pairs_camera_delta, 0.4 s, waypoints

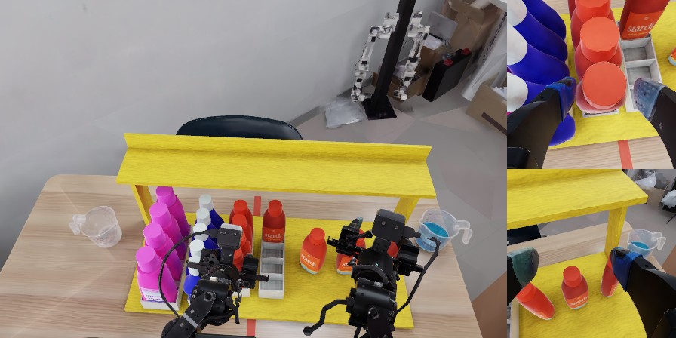R 237 108 731, 33 -48 81, 94 26 -22, 60. L -40 188 841, 15 -16 98, 98 15 -13, 48. Camera 940, 0 -65 -76

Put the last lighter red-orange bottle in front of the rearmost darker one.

R: position x=-34 y=+22 z=+32 rotation rx=-3.4 ry=-1.8 rz=-0.6 grip=-1 | L: position x=-15 y=-12 z=-43 rotation rx=+2.2 ry=-1.2 rz=-2.0 grip=+1
